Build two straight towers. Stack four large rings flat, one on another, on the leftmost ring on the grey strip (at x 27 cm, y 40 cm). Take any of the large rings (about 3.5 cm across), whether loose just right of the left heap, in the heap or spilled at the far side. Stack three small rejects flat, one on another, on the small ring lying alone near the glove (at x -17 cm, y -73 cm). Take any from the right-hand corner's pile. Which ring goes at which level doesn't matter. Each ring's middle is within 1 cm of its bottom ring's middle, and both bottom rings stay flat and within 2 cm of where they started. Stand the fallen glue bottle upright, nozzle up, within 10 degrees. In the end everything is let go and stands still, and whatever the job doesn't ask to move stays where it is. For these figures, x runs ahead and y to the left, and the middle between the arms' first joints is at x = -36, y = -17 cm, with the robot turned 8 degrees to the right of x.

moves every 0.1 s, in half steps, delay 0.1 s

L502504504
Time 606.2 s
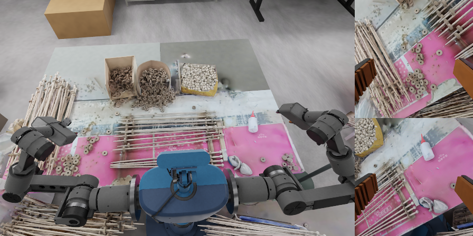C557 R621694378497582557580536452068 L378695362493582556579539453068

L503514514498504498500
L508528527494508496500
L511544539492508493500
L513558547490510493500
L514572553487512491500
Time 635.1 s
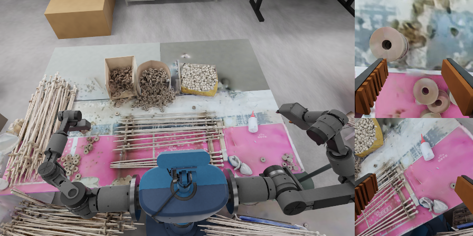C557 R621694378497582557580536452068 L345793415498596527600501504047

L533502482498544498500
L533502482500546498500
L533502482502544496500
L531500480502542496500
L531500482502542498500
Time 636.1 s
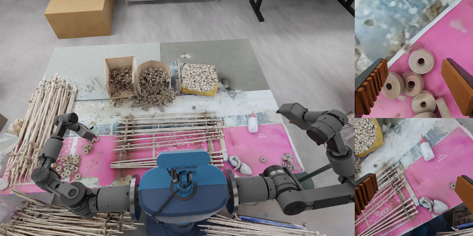C557 R621694378497582557580536452068 L360793407521595524577500436047

L506498496502510500500
hold
hold
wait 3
L502512500
L502524500
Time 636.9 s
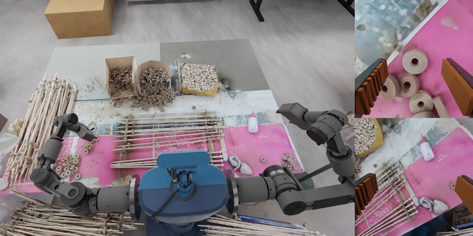C557 R621694378497582557580536452068 L361794406522595524573500431047

L500528500
L500528500
L500528500
L500520500
L500520500
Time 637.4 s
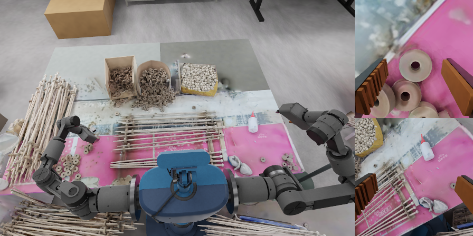C557 R621694378497582557580536452068 L361800406522595524573500431047

L502526500
L502516500
L500508500
L500508500
L500506500500500500480
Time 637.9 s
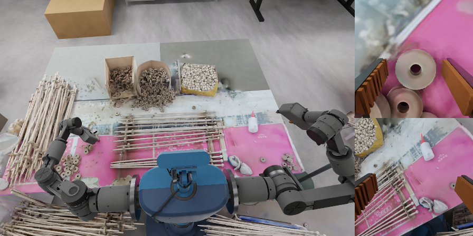C557 R621694378497582557580536452068 L361804406522595524573500431047

L500502500500500500480
L500500500500500500494
L500500500500500500494
L500500500500500500494
L500488500500500500504
L500476500
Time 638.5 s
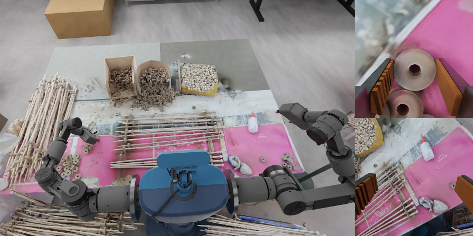C557 R621694378497582557580536452068 L361804407522595524573500431034

L500472500
L500472500
L498472500
L498472500
L500472500
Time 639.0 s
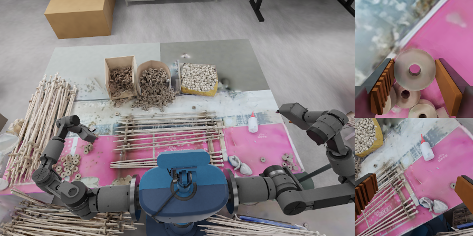C557 R621694378497582557580536452068 L362796406522594524573500431034

L500474500
L500486500
hold
hold
hold
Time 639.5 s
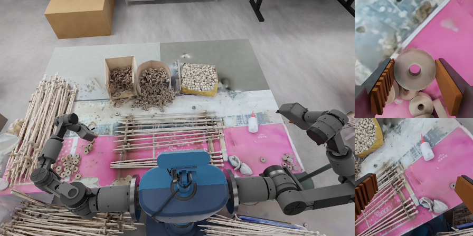C557 R621694378497582557580536452068 L362793406522594524573500431034

L496500502500496500500
L490500503498490500500
L484500505496480500500
L477498508496472502500
L469498510498466504500
L465498512498460504500
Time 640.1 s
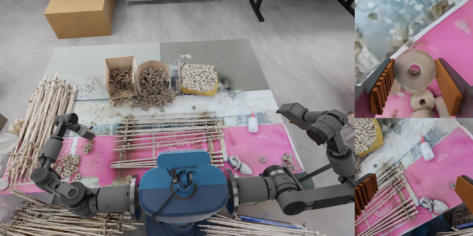C557 R621694378497582557580536452068 L357793408517595525584499446034

L461496511498456502500
L461496513498454502500
L459494513500454502500
L461492513502454502500
L463492513504456500500
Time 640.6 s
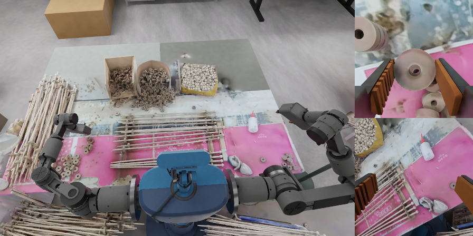C557 R621694378497582557580536452068 L345791411502596528600500494034

L465492512504460500500
L469492510504464500500
L475492508504472500500
L481494507504480500500
L490496503502488500500
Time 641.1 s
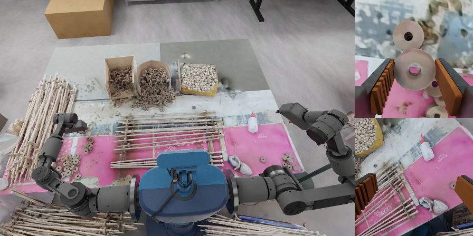C557 R621694378497582557580536452068 L338789414493595531597499525034

L498500500
L500500500
hold
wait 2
L497506512
L494512522
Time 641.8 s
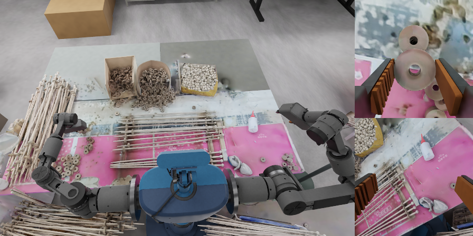C557 R621694378497582557580536452068 L337789415492595531596499527034

L496512524
L496512524
L497510518
L499510510
L499512508
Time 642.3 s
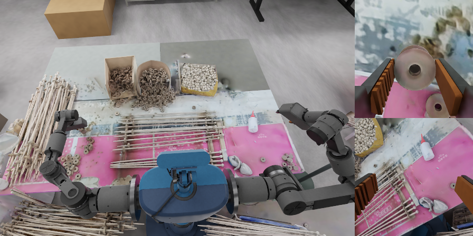C557 R621694378497582557580536452068 L335792420492595531596499527034

L500510506
L500506502
L500504500500500500535
L500500500500500500535
L500500500500500500511
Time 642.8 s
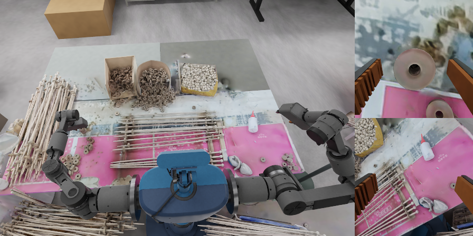C557 R621694378497582557580536452068 L335794421492595531596499527068

hold
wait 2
L500488500
L500476500
L500472500
L500472500
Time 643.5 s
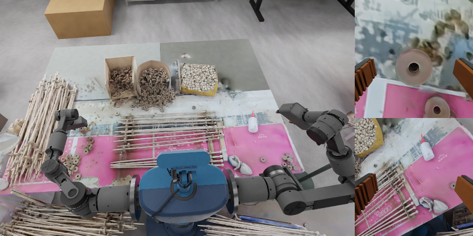C557 R621694378497582557580536452068 L335790421492595531596499527068

L500478500
L500478500
L498474500
L498472500
L500472500
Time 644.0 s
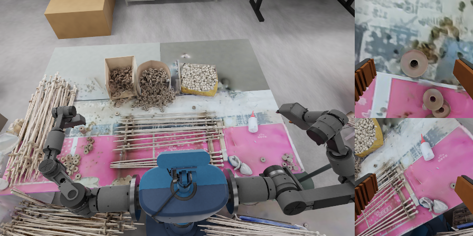C557 R621694378497582557580536452068 L335783421492595531596499527068

L500478502
L500490500
hold
hold
hold
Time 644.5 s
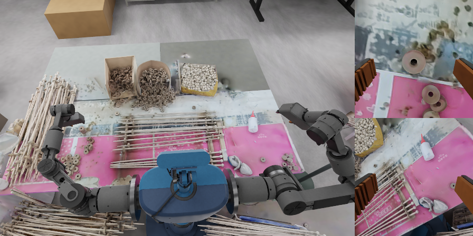C557 R621694378497582557580536452068 L335781421492595531596499527068

R500504502
R499514508496502504500
R501530516493506510500
R502548522491510513500
R502562526487512515500
R506576528483514517500
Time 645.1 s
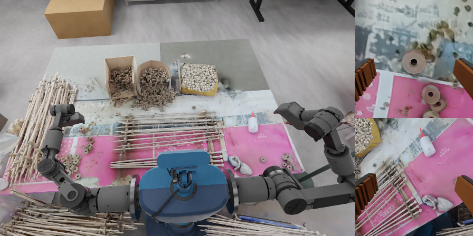C557 R621703383493586551574539445068 L335781421492595531596499527068

R510590527481518517500
R513602521481522519500
R517612515479524519500
R524620508477526516500
R528626496477530514500
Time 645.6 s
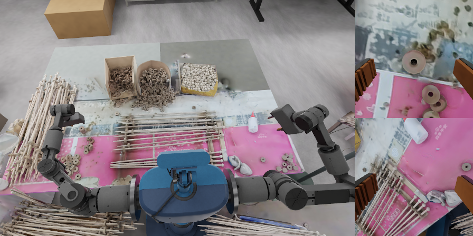C557 R625732388487592536553538424068 L335781421492595531596499527068

R533628482477532512500
R540628471475532508500
R543626459476532504500
R546620447478532502500
R550610437478530500500
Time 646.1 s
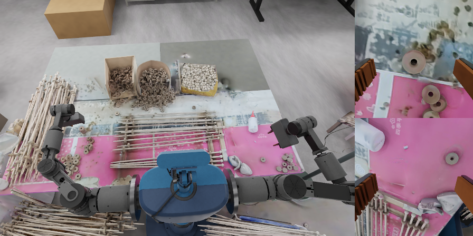C557 R636765379489597520523522405068 L335781421492595531596499527068

R551600431478528496500
R549588427480526495500
R547574427484524495500
R543560431486520493500
R538548439486516493500
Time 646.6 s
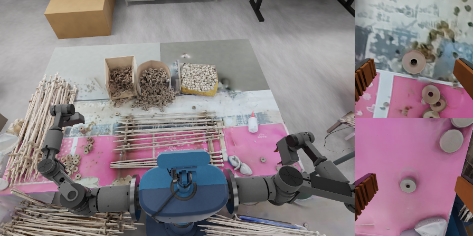C557 R647786363495600507502507400068 L335781421492595531596499527068

R532536450488512493500
R523524461492508495500
R512514477496506498500
R505504492
hold
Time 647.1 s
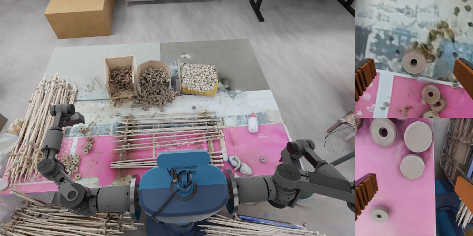C557 R653793353500600500493500400068 L335781421492595531596499527068

hold
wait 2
R500512502500500500479
R502524504500500500479
R504528504500498500494
R504526504
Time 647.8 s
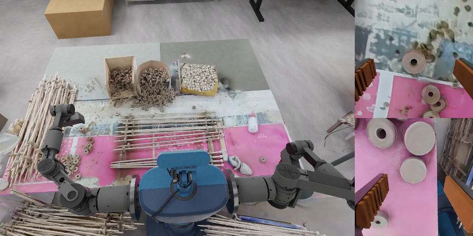C557 R654797353500600500493500400048 L335781421492595531596499527068

R502522502
R500522500
R500522500
R500518500
R498512500
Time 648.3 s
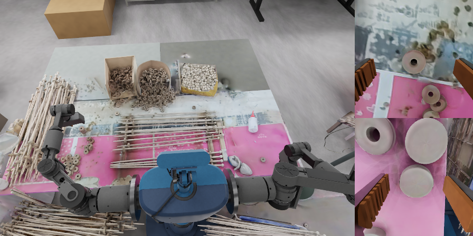C557 R654803354500600500494500400047 L335781421492595531596499527068

R500510500
R500506500500502500475
R500502500500500500475
R500500500500500500493
R500500500500500500493
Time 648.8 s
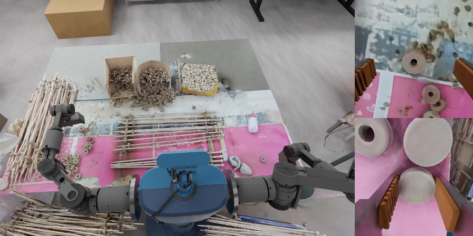C557 R654804354500600500493500400029 L335781421492595531596499527068

R500500500500500500493
R500488500
R500476500
R500472500
R500472500
R500472502
R500482502
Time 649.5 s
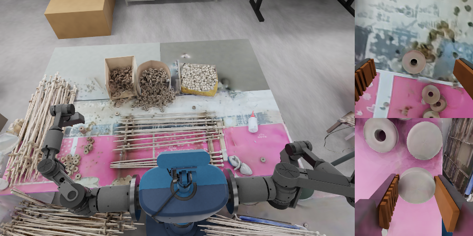C557 R654797354500600500493500400029 L335781421492595531596499527068

R502494500
hold
hold
hold
R485502511500498500490
R451504535498494502490
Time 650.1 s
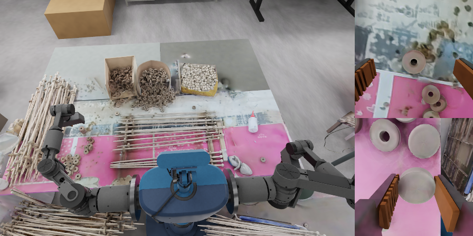C557 R653797355500600500493500400029 L335781421492595531596499527068

R416504556498490502504
R399502565500488500500
R406496558502488500490
R435494538502490500490
R475498516
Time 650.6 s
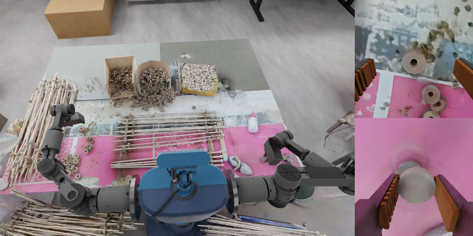C557 R631797369499600500502500400029 L335781421492595531596499527068

R496500504500500500504
R500500500500502500490
R500500500500500500493
R500500500500500500494
R506508500500500500493
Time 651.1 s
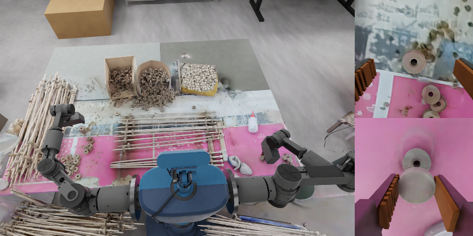C557 R630797369499600500502500400029 L335781421492595531596499527068

R510516499
R508516499
R506512500
R506510500
R508510499
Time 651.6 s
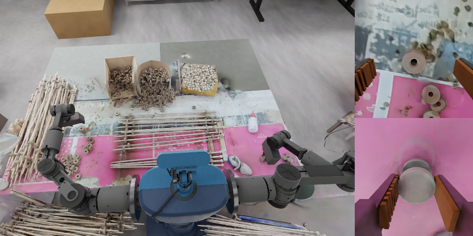C557 R633800369500600500502500400029 L335781421492595531596499527068

R506508498
R502506500
R500506500
R500504500500500500514
R500500500500500500514
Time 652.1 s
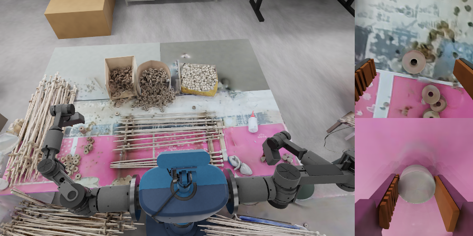C557 R634801369500600499502499400039 L335781421492595531596499527068

hold
hold
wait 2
R500488500
R500476500
R500472500
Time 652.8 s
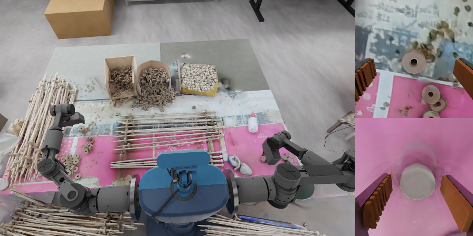C557 R633799369500600500502500400043 L335781421492595531596499527068

R500474500
R500486502
hold
hold
hold
